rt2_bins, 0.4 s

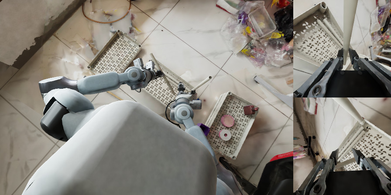R 399 -34 184, 60 23 -77, -61 -49 -62, 45. L 398 91 195, 51 -32 -80, 56 -58 59, 17. Camera 91 18 1181, 14 8 -99, 52 -85 0

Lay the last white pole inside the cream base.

0 129 104 140 87 103 160 138 111 110 106 91 165 152 254
